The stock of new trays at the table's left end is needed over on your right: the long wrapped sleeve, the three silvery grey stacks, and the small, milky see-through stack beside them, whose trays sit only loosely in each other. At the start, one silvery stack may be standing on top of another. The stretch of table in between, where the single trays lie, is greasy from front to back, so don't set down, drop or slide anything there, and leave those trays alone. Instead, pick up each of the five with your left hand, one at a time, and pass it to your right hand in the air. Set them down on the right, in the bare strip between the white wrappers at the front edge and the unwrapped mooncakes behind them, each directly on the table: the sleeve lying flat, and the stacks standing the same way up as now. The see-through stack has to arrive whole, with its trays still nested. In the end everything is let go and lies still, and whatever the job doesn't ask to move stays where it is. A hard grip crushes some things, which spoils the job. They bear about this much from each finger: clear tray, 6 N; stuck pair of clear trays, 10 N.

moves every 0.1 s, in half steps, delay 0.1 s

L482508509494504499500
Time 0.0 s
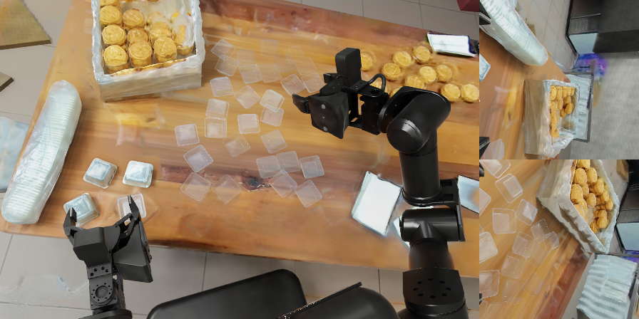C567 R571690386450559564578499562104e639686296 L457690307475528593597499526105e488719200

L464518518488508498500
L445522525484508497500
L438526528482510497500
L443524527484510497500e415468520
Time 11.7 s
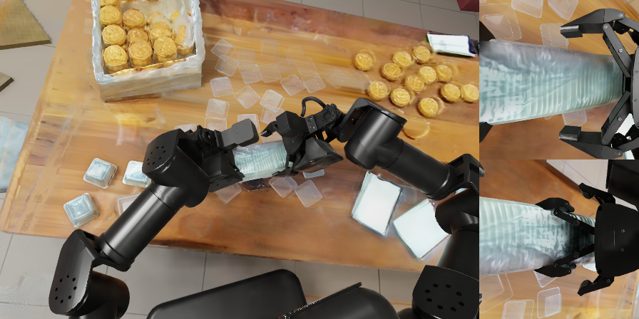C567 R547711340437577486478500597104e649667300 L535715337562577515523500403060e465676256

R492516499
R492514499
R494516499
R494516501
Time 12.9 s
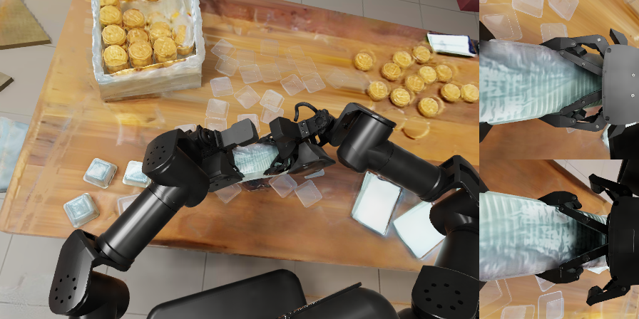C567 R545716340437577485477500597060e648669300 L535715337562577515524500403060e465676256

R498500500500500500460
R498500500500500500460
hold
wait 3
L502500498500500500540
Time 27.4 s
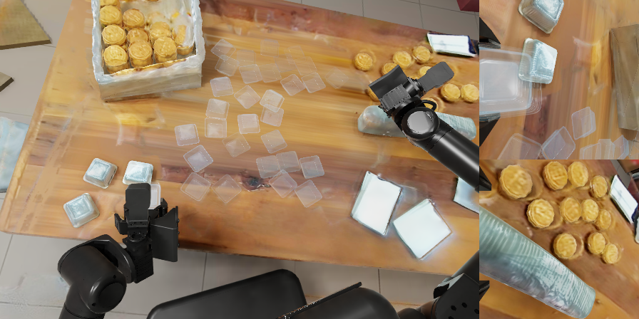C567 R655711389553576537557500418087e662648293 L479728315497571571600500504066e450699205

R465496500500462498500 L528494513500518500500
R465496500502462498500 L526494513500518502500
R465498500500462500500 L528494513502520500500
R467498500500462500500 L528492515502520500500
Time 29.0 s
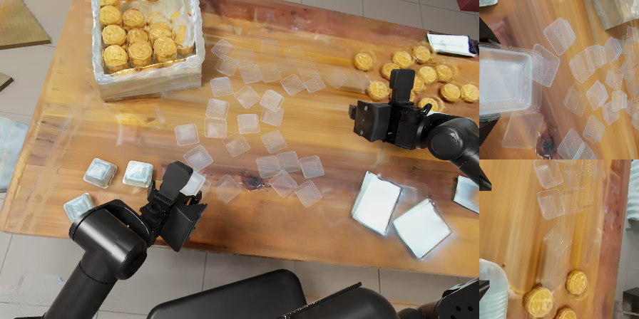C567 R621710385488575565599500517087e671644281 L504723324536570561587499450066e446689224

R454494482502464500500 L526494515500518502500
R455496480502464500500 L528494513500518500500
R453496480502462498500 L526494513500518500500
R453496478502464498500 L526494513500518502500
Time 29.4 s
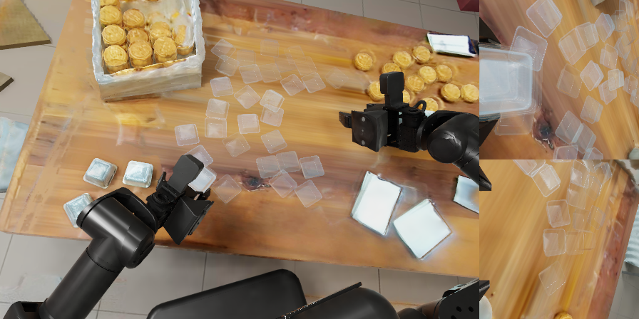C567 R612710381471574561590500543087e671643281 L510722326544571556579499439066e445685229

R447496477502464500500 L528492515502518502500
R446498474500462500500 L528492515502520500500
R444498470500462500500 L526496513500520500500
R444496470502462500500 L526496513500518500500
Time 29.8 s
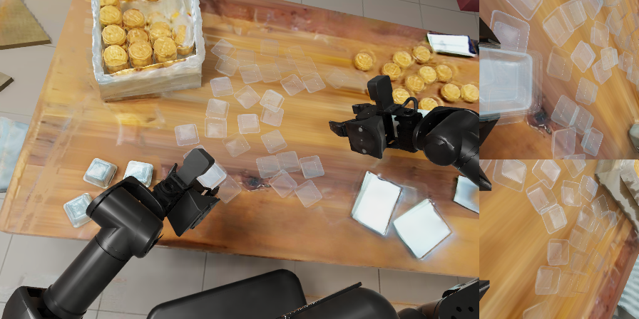C567 R599709374453573549573500569087e670643282 L516721329552570548568500427066e446680235

R441496467502462500500 L528494513500518500500
R439496467502462500500 L526494513500518502500
R437498463502462500500 L526494515502518502500
R437498463502462500500 L526494515502518500500
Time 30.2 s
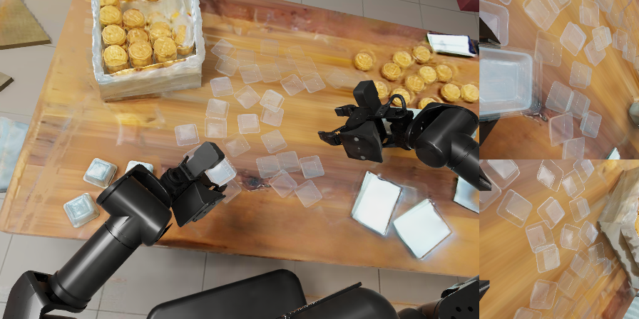C567 R589708368442573537554500584087e669644284 L522719331557570542559500419066e448677240

R438500459500462502500 L526496513500518500500
R438500459500464502500 L526496513500518502500
R462502475500478500500 L515496509500510502500
R460502473500478500500 L512496510500510500500
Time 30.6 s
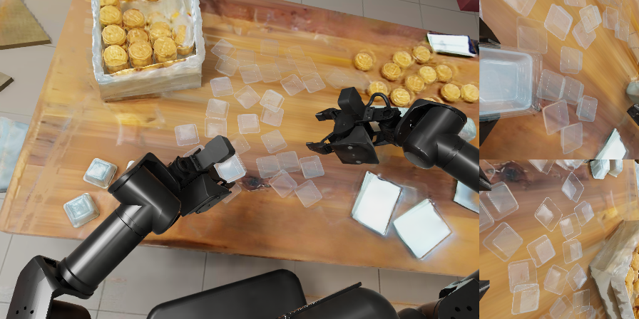C567 R577708360434572521531500595087e667645287 L527718333562570534548500412066e451674246

R450500463502468500500 L520496512500516500500
R458500471500476500500 L515496509500510500500
R458502472500478500500 L515496509500510500500
R449502465500470500500 L521496510500516500500
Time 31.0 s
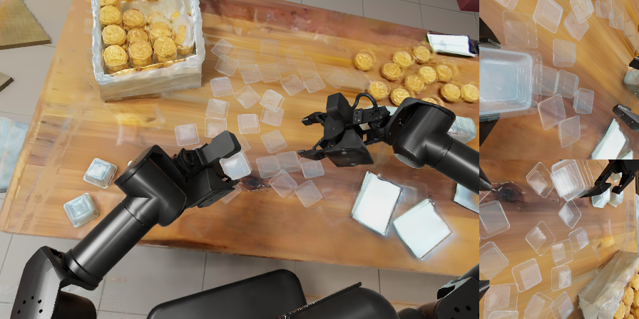C567 R568708353431572508511500599087e664645291 L531718335566570528539499408066e453672249

R458500472500478502500 L517496509502510502500
R464500475500480502500 L510498510500508502500
R462500473500476500500 L515498509500512500500
R460502473502476500500 L517496509502512500500
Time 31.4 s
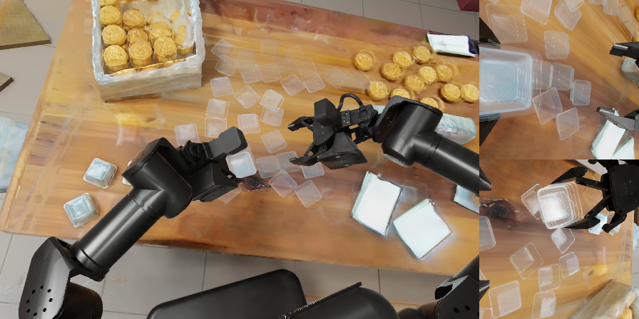C567 R561708348430571497496501600087e661646294 L535717336567570523532500405066e455671252

R476502488502486500500 L507500505
R482502489500490500500 L505498505500504500500
R480500488500488500500 L507498505500506500500
R480500488500488500500 L509496506
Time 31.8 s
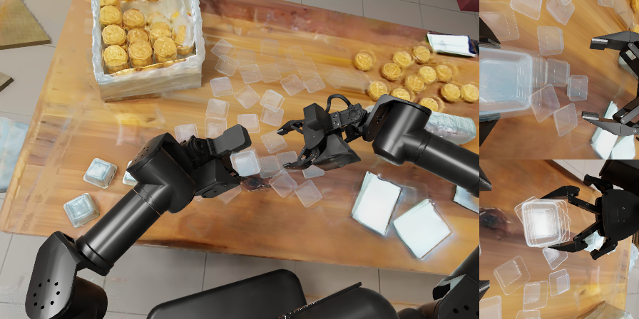C567 R556708344430571490486500599087e659647297 L537717337568570520528500404066e457670254

R483500491500492500500 L505498505500504502500
R485500491500492500500 L504498503
R487500492500492500500 L503498505500504500500
R487500494500494500500 L504498503
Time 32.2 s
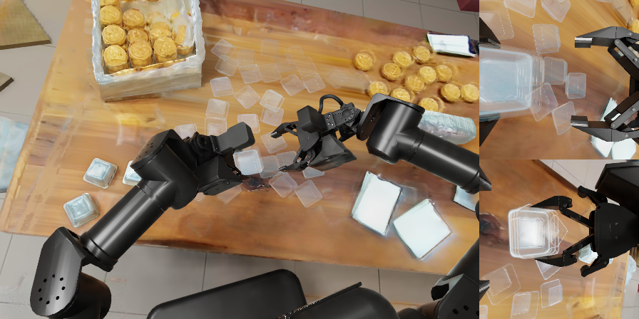C567 R553707342431571485480501598087e657648299 L538716338569570518525500403066e459669256

R487500494502494500500 L504500503500504500500
R489500496502494500500e493512505 L504498503
R494502499e495512503
hold
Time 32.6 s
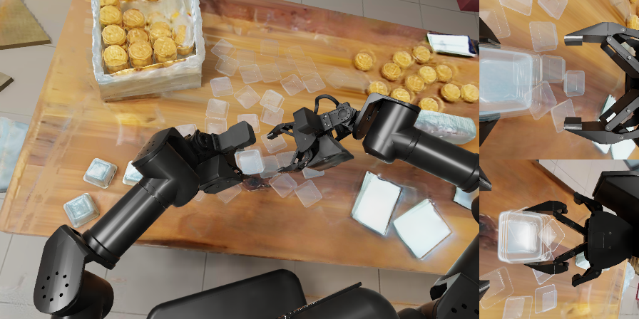C567 R552707341431570484477500597087e656648299 L539716338569570517524500403066e460669256

hold
hold
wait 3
R485514495
R473526493
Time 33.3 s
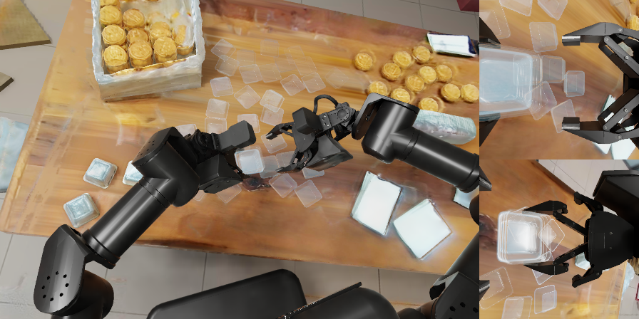C567 R551708342431571484477499597087e655650300 L538716338569571517524500403066e460669256

R471530491
R477526492
R481520495
R485516495
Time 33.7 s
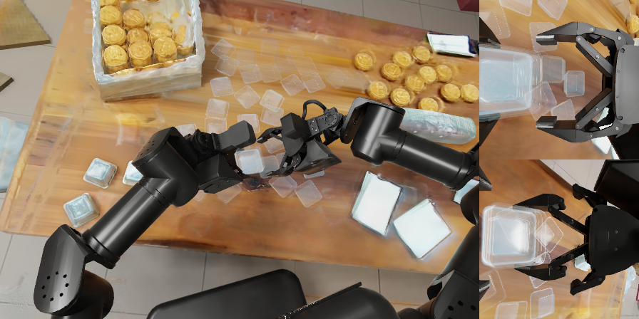C567 R545713340431570484477500597087e652651302 L538716338569571517524500403066e460669256

R489514496
R490512496
R490512496
R490512498
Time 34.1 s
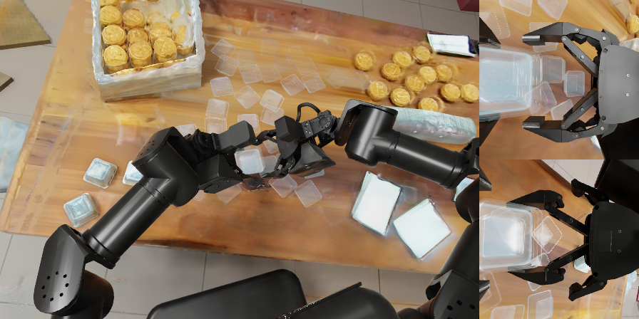C567 R543715339431570484477500597087e650653304 L538716338569571517524500403066e460669256

R490512498
R494508499500500500495
R498504498500500500495
R500502500500500500495
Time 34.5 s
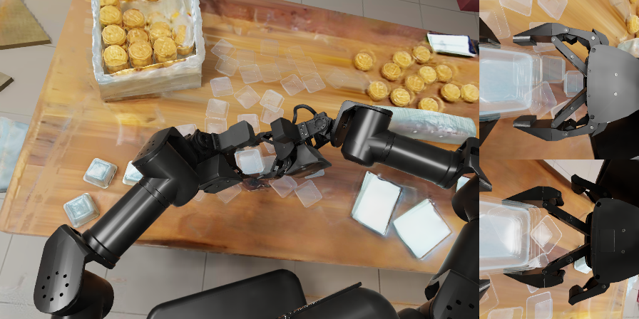C567 R542716339431571484477500597083e649653304 L538716338569571517524500403066e460669256

R500502500500500500495
R500502500500500500495
R500502500500500500495
R500500500500500500495
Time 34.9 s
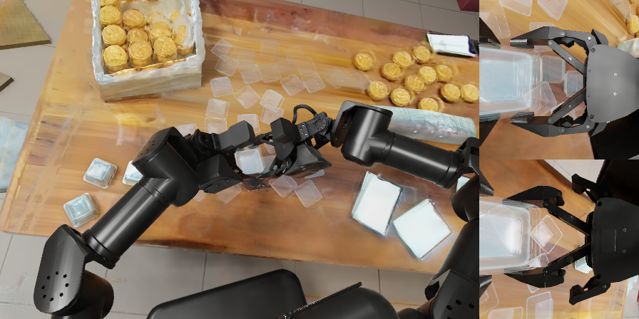C567 R542716339431571484477500597077e649653304 L538716338569571517524500403066e460669256

R500500500500500500495
R500500500500500500495
R500500500500500500495
R500500500500500500495
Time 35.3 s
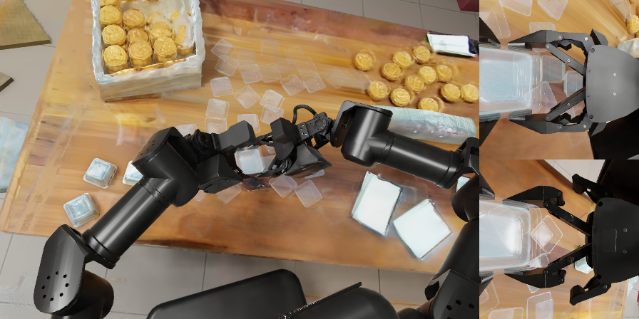C567 R542716339431571484477500597070e649653304 L538716338569571517524500403066e460669256

R500500500500500500495
R500500500500500500495
R500500500500500500495
hold
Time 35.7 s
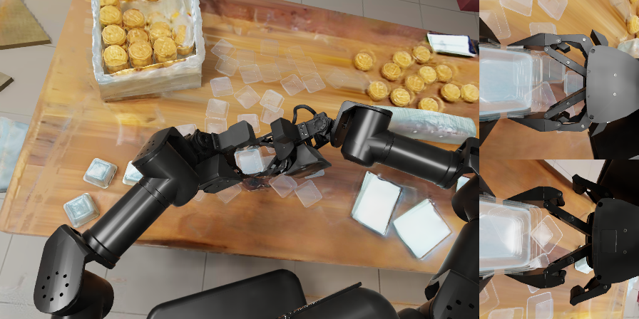C567 R542717339431571484477500597066e649653304 L538716338569571517524500403066e460669256

hold
R500500500500500500509
hold
hold
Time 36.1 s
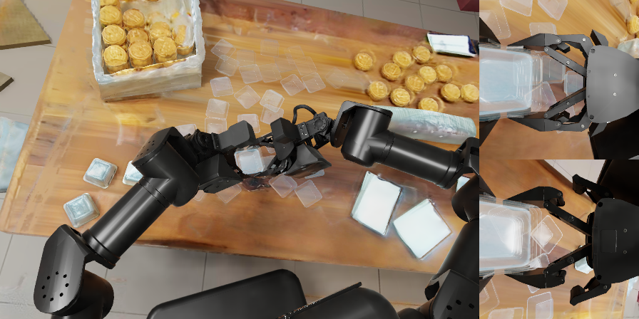C567 R542717339431571484477500597066e649653304 L538716338569571517524500403066e460669256

hold
hold
L500500500500500500526
L500500500500500500526
L500500500500500500518
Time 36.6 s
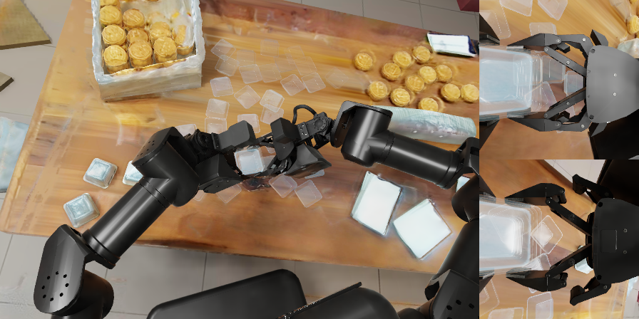C567 R542717339431571484477500597066e649653304 L538716338569571517524500403087e460669256

L500500500500500500505
hold
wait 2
R525500506 L473490493
R551500513500502500500 L445480487
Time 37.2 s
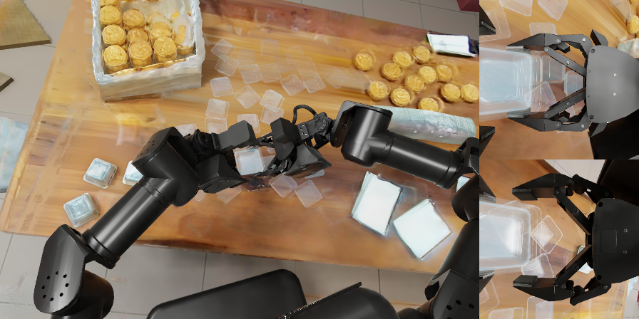C567 R543716339431570483476500597066e651653303 L537715337569570516523500403091e457668255

R571502522500510498500 L431482486502490500500
R575500525500516500500 L438486483502482500500
R573498523498516500500 L439492477500480500500
R545500512498510500500 L466496486500490500500
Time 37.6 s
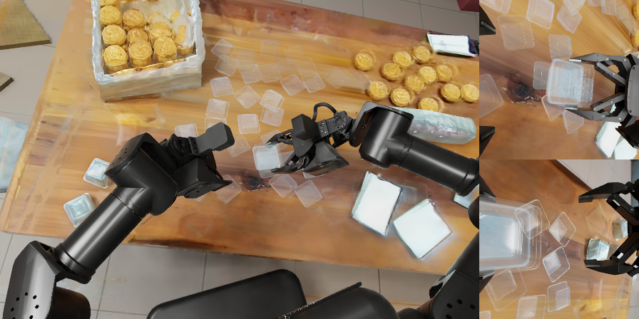C567 R557716344430571489485500599066e657651298 L523713334567571524533500406091e450667248

R542500513500512500500 L475500490500488500500
R555498520500518500500 L470506487500480500500
R573500527500524500500 L458508483500476500500
R548500516500516500500 L476504486500486498500
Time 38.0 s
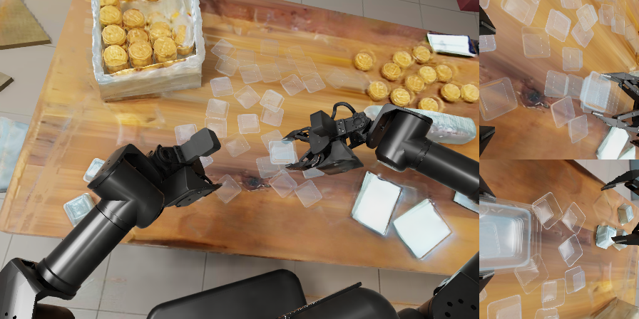C567 R569716349429571499498499600066e663649291 L516713332563571533546501411091e444669241

R548500514498516500500 L480504488500486498500
R559498520498520500500 L471506489500482500500
R574498527500524498500 L466508486498480500500
R550500519500516500500 L479504490500486500500e496520479
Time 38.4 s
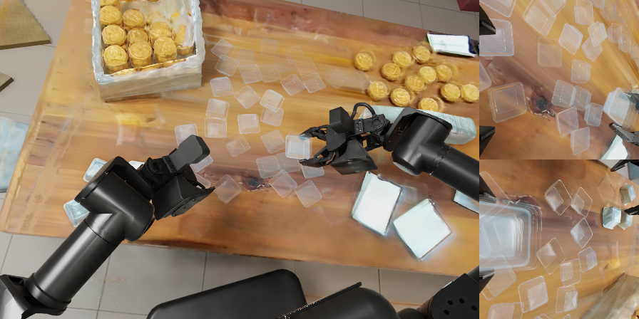C567 R580715353430571508511500599066e668646286 L510714329558571540556500417091e442672236

R548500516500516500500 L479506490500486500500e497522479
R561498521500520500500 L473506489500482500500
R574498527500524500500 L466508486500480500500
R550500519500516500500 L479504490500488498500
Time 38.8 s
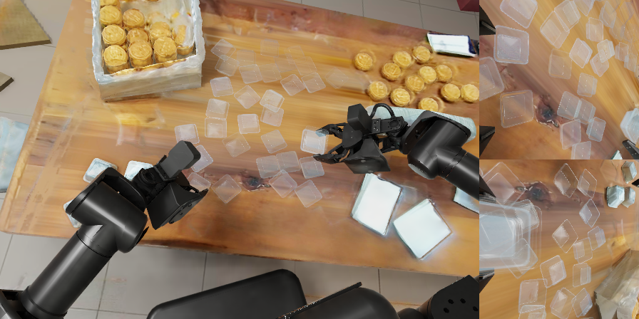C567 R590715357431570516522500597066e671645281 L505715328553571547565501424091e440674231

R550500515498516498500 L479506490498486500507
R562498519500520500500 L471506489500482500507
R577498525500524500500 L466506486500480500505
R552502515500516500500 L477506490500486500500
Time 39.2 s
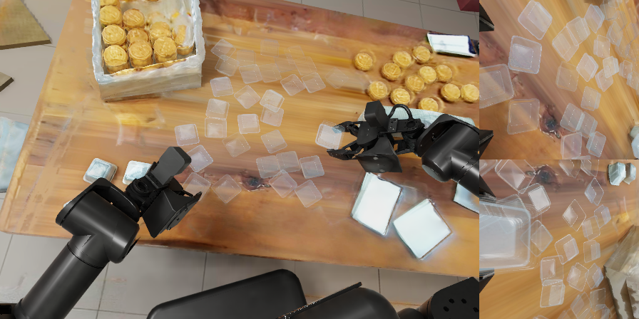C567 R601715360433570525535500594066e673643276 L500717326548571552574500432098e439676227

R551502513500516500500 L479504490500486500500
R562500515500522500500 L472508487500482500500
R580502520498526498500 L466508484500480500500
R553502511498516500500 L477506490498486500500
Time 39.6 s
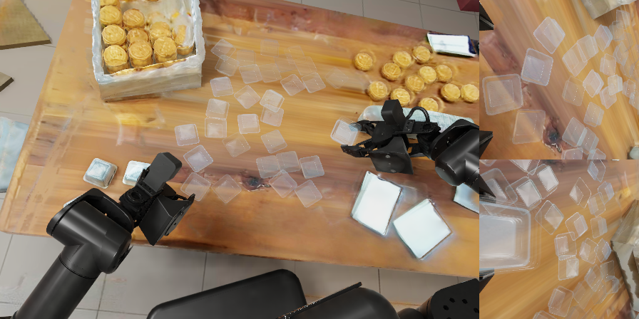C567 R612715364438570534547500588066e675641272 L495718324541570558581501442098e438679222

R551502509500516500500 L477506490498486500500
R565502511500522500500e505480481 L469506489500482500500
R579504512500526498500e506478479 L466510484500480500500
R556504506498516498500 L477506490500488500500e503518480
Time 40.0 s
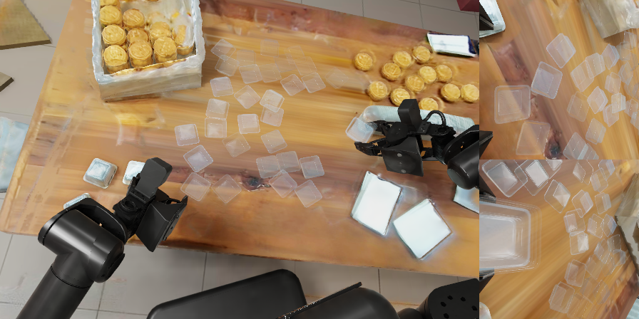C567 R624715366443570542559500580066e676639269 L490719322534570562588500452098e438681217

R554504503498516500500 L477506490500488500500e505518481
R564502507500522500500 L471506489500482500500
R580506508500526498500 L466510484498478500500
R554504503500516500500 L477506490500486500500
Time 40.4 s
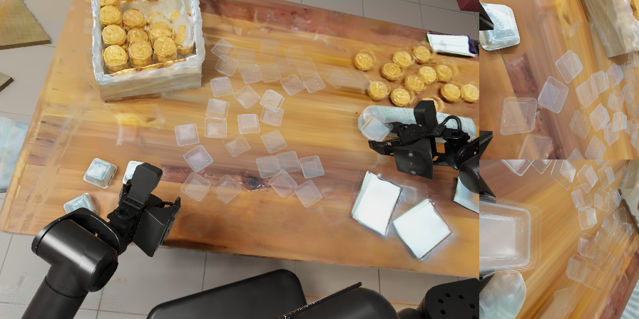C567 R636716368449571550570500571066e677637265 L484720320526571566593500463098e439684213

R555504501500516500500 L477506490500486500500
R565504501500522500500 L469506489500482500500
R579506499498524500500 L466508484500480500500
R553504499500516500500 L477506490500486500500
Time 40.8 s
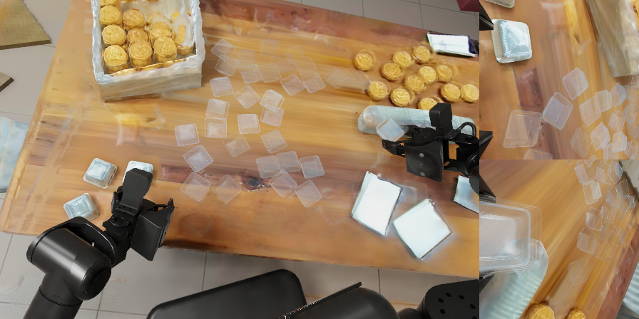C567 R648717368456571556579501562066e678636262 L479721318518570569597500474098e439685209

R555504497500516498500 L477506490500486500500
R566506495500520500500 L469506489500482500500
R580508494500526500500 L466510484498480500500
R554506495500518500500 L478506488500486500500
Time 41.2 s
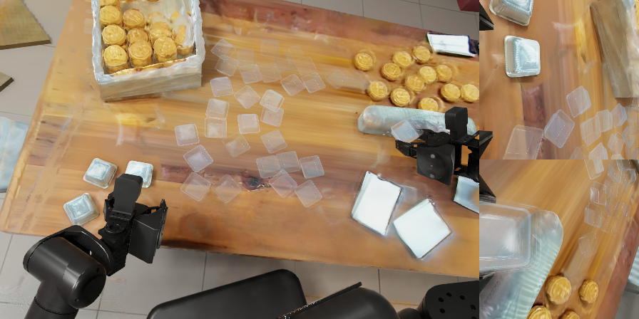C567 R660718368464570561587500550066e679635260 L473722315510571570599500486098e439686205

R552506493500516500500 L477506490500486500500
R564506493500520500500 L470508487500482500500
R581508490498524498500 L466508484500480500500
R554504493500516500500 L478506488500488500500
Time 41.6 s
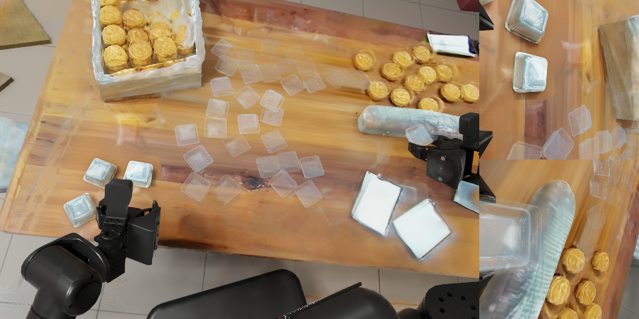C567 R672719366473571565592500538066e679635258 L468723313501570571600500498098e439687201

R552504493500516500500 L477506490500488500500
R564506491500522500500 L470506487498482500500
R579508489500524498500 L466510484498478500500e509514481
R554506493500516500500e500492500 L477506490500486500500e508512487
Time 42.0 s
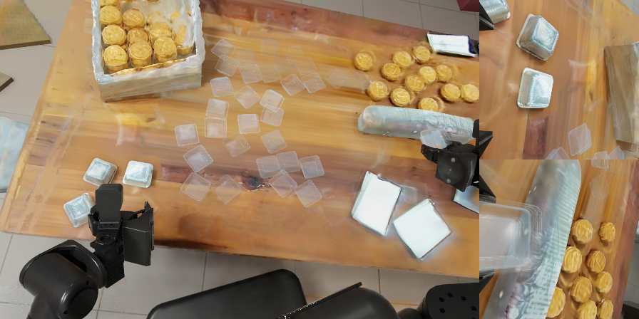C567 R685721365483571569597500524066e679634256 L462724311493571570599500510098e440688197

R552504493500516500500e500494502 L479506490500486500500
R565508489500520498500 L470506487500482500500
R575510489500524500500 L468510484500480500500
R552508491498516500500 L478506488500486500500
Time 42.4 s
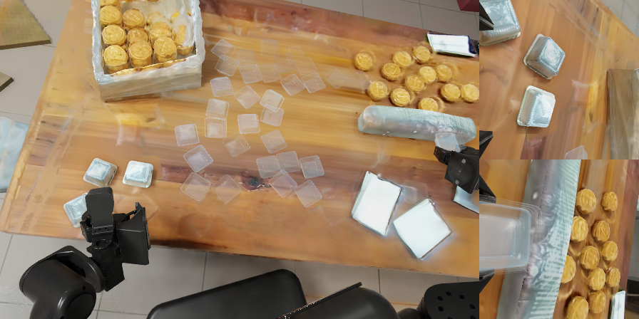C567 R696722363491571570599500512066e679635257 L457725309484570570598500522098e441690195

R548512494500516500500 L480506488498486500500
R558522494500520500500 L470506487500482500500
R571528488500522498500 L466510486500480500500
R544516493500512500500 L476508488498486500500
